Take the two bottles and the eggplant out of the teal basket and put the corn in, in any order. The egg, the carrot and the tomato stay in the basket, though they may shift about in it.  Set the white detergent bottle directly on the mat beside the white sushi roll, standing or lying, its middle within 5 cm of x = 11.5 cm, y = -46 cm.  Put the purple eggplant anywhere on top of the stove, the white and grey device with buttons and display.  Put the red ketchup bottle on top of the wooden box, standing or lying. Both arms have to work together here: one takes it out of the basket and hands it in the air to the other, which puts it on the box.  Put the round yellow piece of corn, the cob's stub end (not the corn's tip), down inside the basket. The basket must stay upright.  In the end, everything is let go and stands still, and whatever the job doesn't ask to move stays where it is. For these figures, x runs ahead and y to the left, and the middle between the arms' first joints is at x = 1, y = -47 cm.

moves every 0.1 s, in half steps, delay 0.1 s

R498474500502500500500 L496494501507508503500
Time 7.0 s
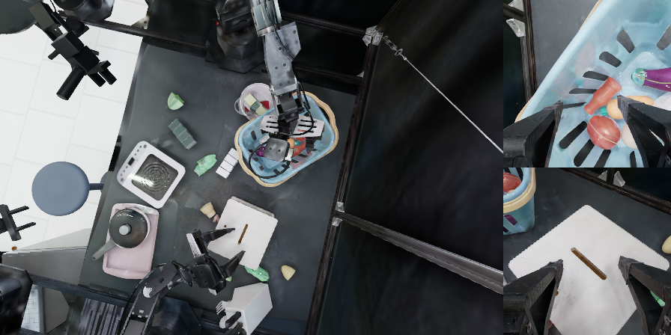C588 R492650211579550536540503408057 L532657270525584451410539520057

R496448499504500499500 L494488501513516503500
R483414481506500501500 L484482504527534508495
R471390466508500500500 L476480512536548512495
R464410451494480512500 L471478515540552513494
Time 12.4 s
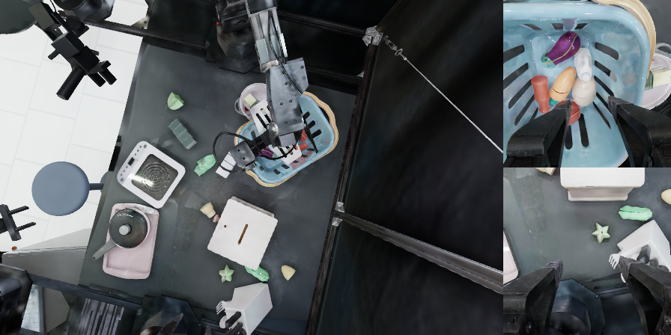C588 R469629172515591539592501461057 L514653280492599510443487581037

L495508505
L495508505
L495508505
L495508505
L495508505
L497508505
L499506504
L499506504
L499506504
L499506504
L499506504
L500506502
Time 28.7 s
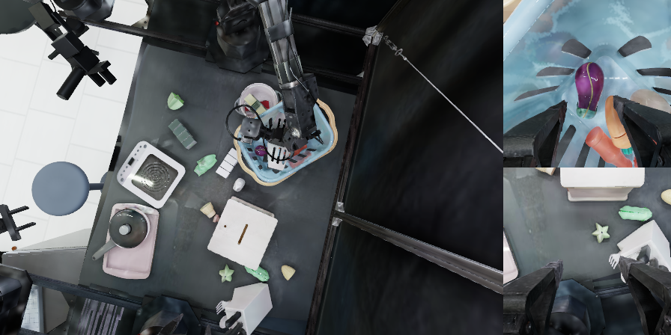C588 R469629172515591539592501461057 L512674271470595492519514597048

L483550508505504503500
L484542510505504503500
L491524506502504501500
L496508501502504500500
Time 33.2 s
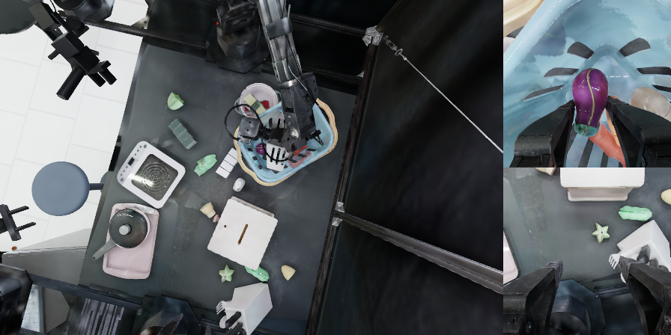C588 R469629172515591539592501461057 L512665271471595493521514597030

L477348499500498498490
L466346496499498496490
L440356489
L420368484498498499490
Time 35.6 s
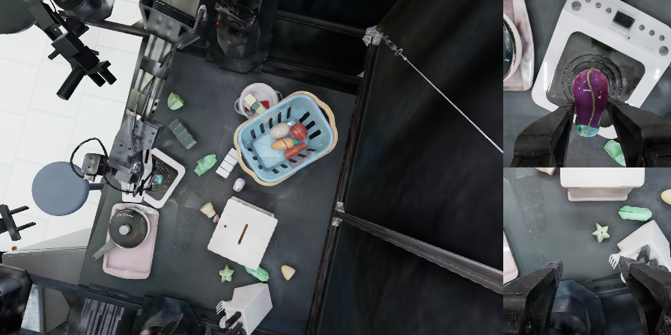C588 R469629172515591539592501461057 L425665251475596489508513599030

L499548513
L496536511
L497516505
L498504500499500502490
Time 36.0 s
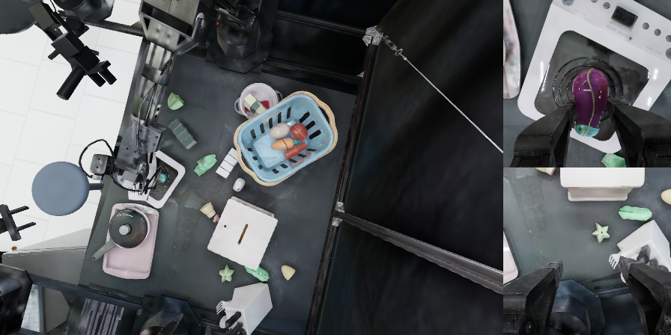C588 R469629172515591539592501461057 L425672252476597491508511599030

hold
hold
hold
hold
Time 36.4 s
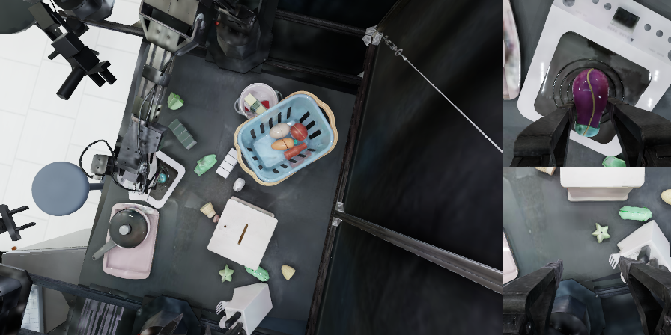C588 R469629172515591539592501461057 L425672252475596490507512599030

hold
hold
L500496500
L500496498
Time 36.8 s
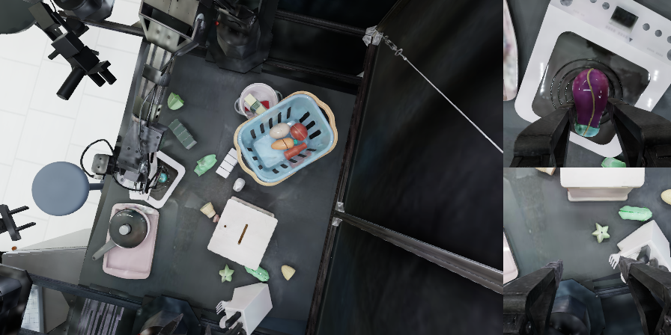C588 R469629172515591539592501461057 L425673252475596491508512599030

L500496498
L500492500500500500526
L502490500500500500526
L501486498500500500521
L501482496
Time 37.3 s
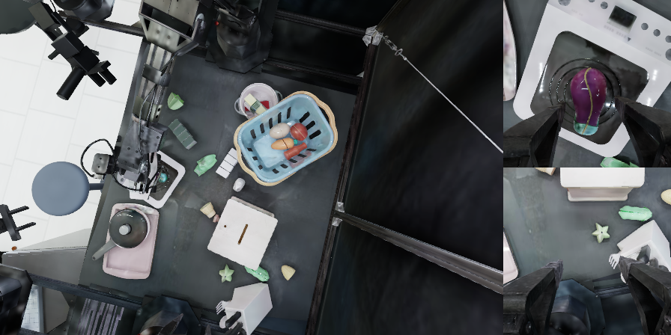C588 R469629172515591539592501461057 L425673253475597491508511599053

L504466493496498501500
L507448486492498502500
L522414489492496500500
L537390491491492496500
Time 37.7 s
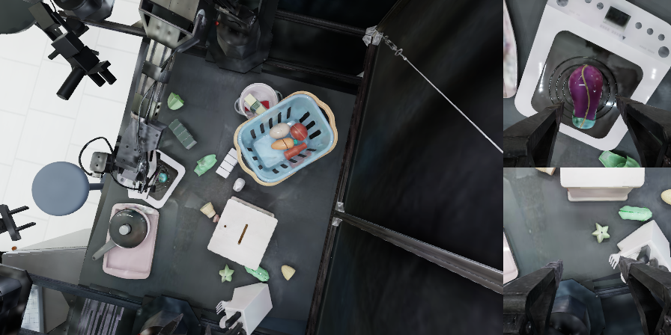C588 R469629172515591539592501461057 L426669253476597491509511599055

L564372499492484492494
L581366506491478488494
L612400521496476482492
L633436533497476480495
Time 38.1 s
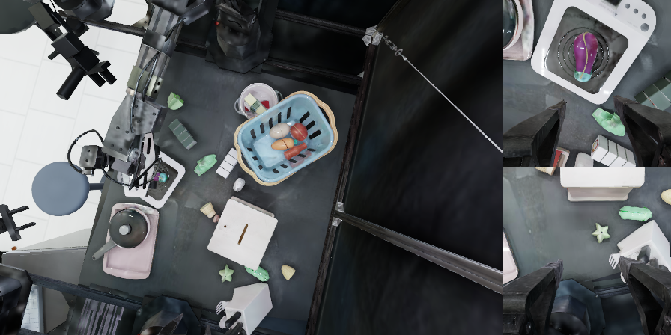C588 R469629172515591539592501461057 L439648256484598486500514599047

L650472537496472476489
L658488533494466473491
L655496531492468475490
L656500533495470477494
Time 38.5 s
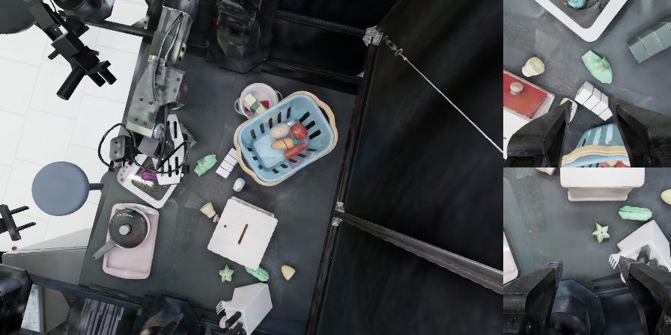C588 R469629172515591539592501461057 L464644262500598482485518597034

L658502533495472479492
L656504535495474479494
L654502536495476479491
L654502536497476478494
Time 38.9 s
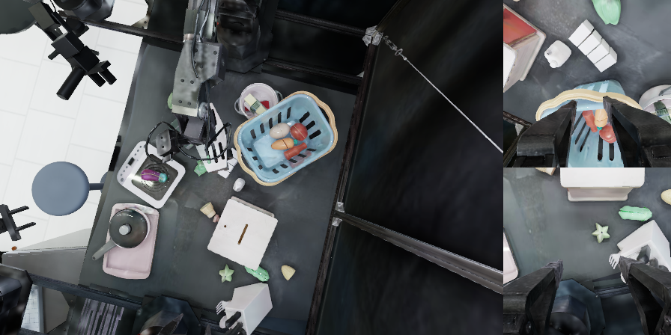C588 R469629172515591539592501461057 L487644267514597479474524594025

L654504536497474478491
L657504537497474478494
L650514537496470476490
L648524537496466474493
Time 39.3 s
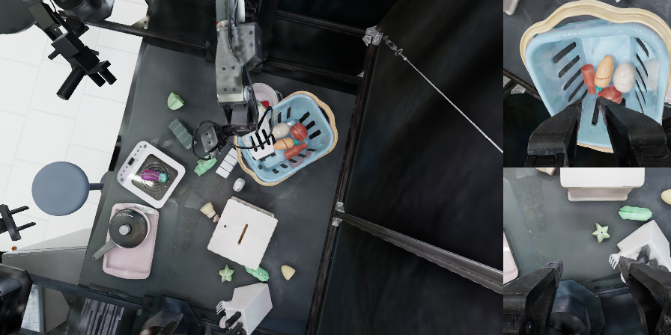C588 R469629172515591539592501461057 L514644273529594480464530588014

L627552532497472480495
L609574528503482485500
L579584523504486489500
L560584521502486491500
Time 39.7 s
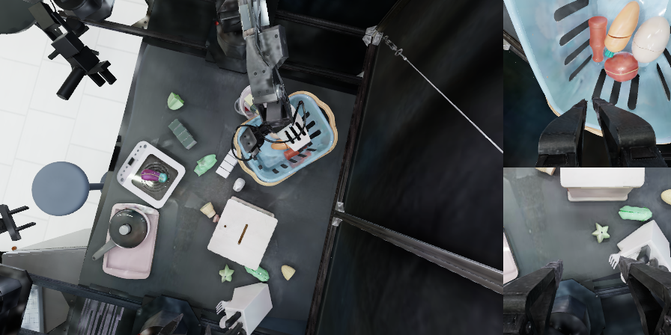C588 R469629172515591539592501461057 L534651279542589482455537581005

L542574515502490491500
L536564512502492491500
L527550510503494493495
L521538510503496495495
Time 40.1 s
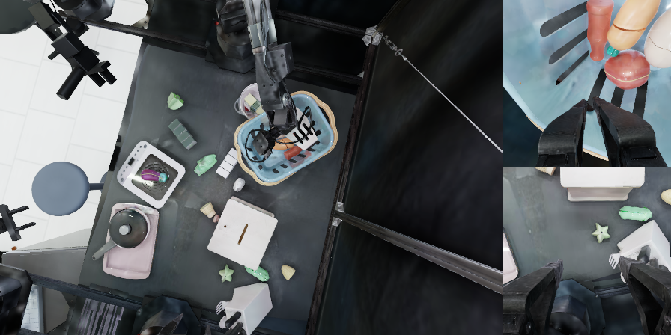C588 R469629172515591539592501461057 L542662281548586484452541577000

L515512501501496498500
L511490493495496497500
L506488492
L509490494
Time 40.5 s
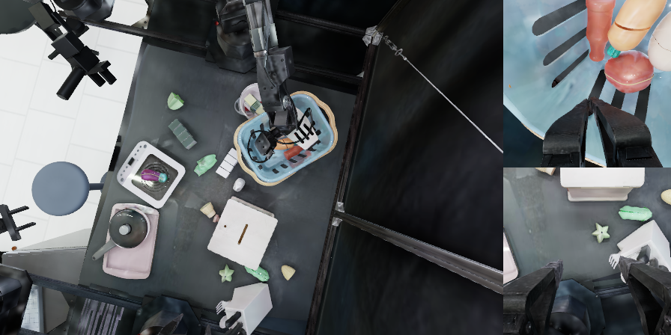C588 R469629172515591539592501461057 L543663281549586484451542576000

L507494494
L507496494
L507498494
L507498494
L507498494
L507498494
L507498494
L507498494
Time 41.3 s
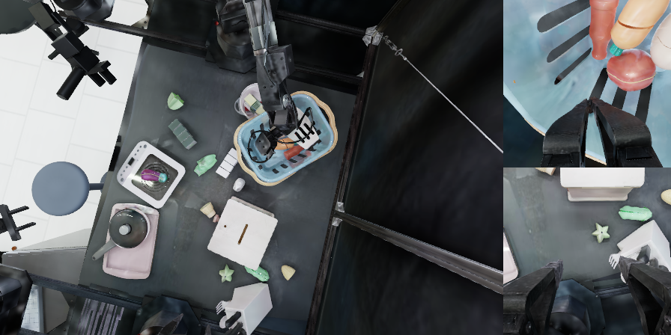C588 R469629172515591539592501461057 L543662280549585483451543576000

L503500497
hold
hold
L502504501
L502504501
L502504501
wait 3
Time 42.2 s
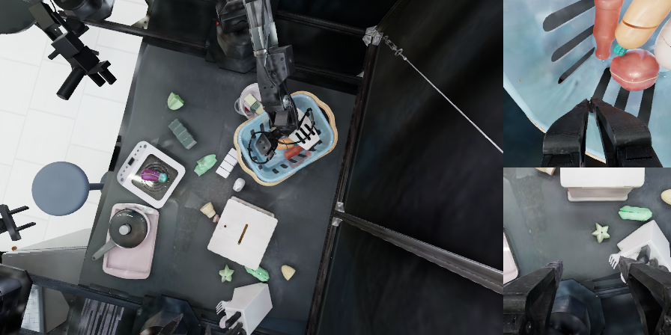C588 R469629172515591539592501461057 L543662280549585483451543576000

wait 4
L501526504503500505500
L500550508505502511500
L501562506503502514500
L502566508502504516500
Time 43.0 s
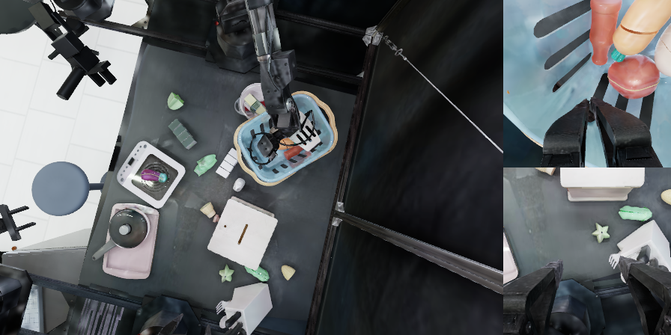C588 R469629172515591539592501461057 L544667280547587484450541576000

L500558508501504514500
L500548508502502510500
L500540508
L502538508
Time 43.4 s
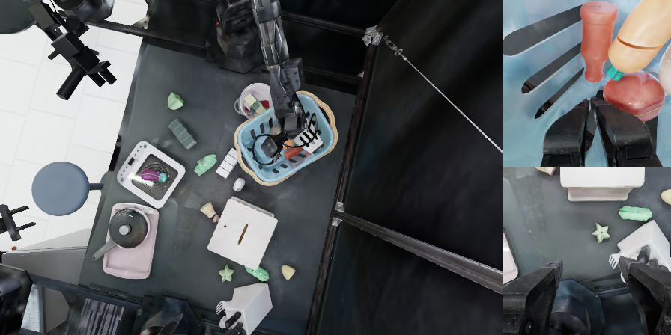C588 R469629172515591539592501461057 L545675279541590483448538576000

L500532508
L498530511
L497512503500502500500
L497498497498502499500
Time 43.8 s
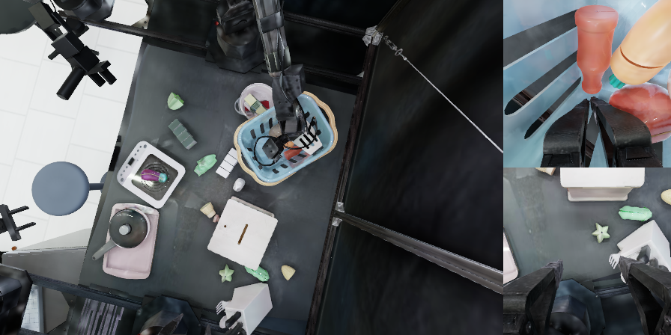C588 R469629172515591539592501461057 L546679279541590483448538577000

L496498499
L496498501
L494498501
L492498502
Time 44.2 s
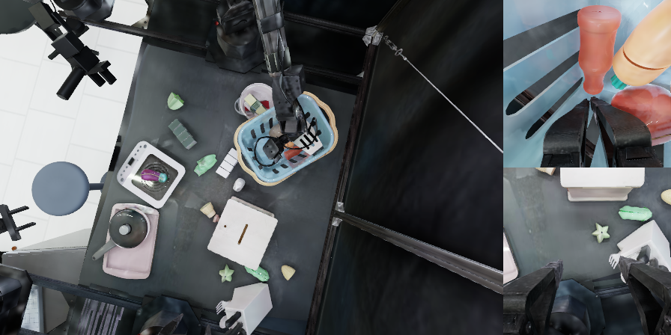C588 R469629172515591539592501461057 L547679279541589482449539576000

L494498501
L494498501
L494498501
L494498501
L494498501
L494498501
L494500501
L495500503
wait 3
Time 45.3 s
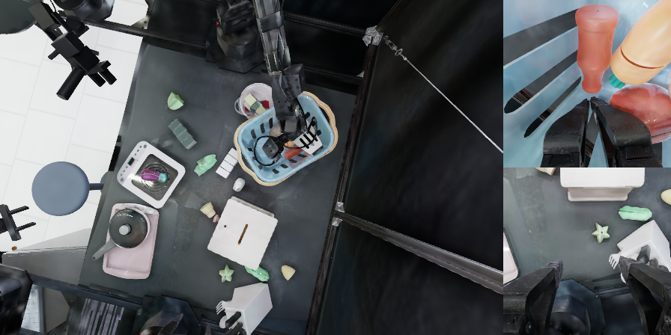C588 R469629172515591539592501461057 L546679279541589482449539577000

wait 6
L488508493499504504500
L476516485496508509500
L466516477494512512500
L464516478495512514500
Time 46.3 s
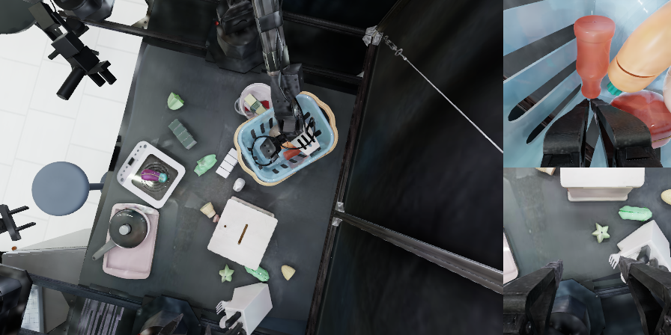C588 R469629172515591539592501461057 L544679277538590479451539577000

L465512473493510514500
L466508471493508514500
L468504468491506514500
L469500464491506512500
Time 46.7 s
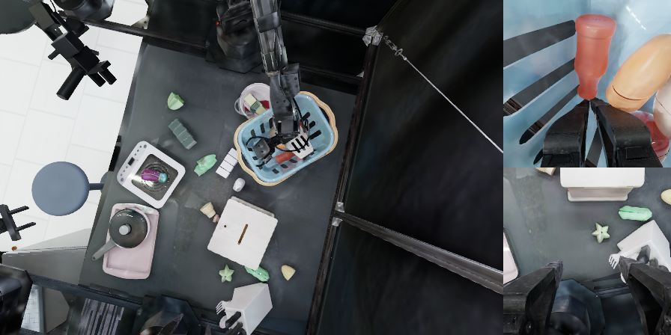C588 R469629172515591539592501461057 L538680273529592473453539579000

L476498467492504510500
L483498469494502508500
L492500485497500505500
L500502498
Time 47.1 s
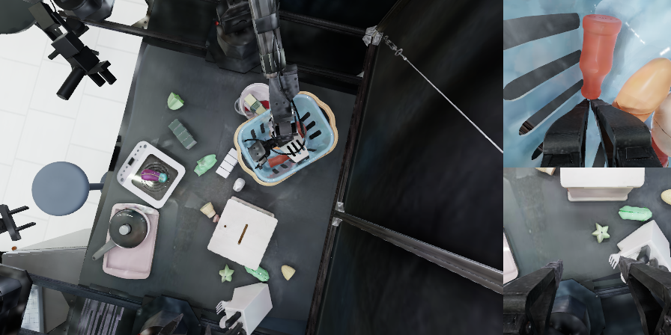C588 R469629172515591539592501461057 L533680269523592468453539579000

L504502501
L504502499
L507482494498498500500
L510464491496498501500
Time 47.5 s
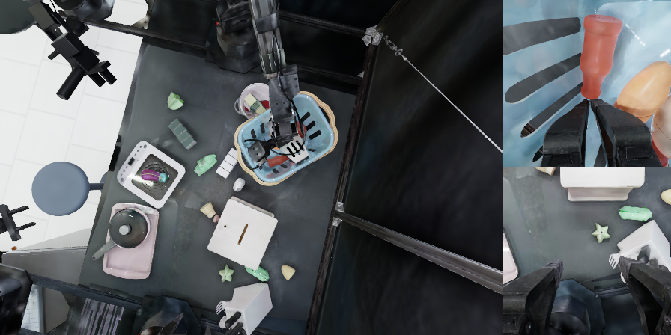C588 R469629172515591539592501461057 L533680269522592468453539579000

L502450483490496509500
L497446478483494516500
L483460469480494521500
L468474460480494521500
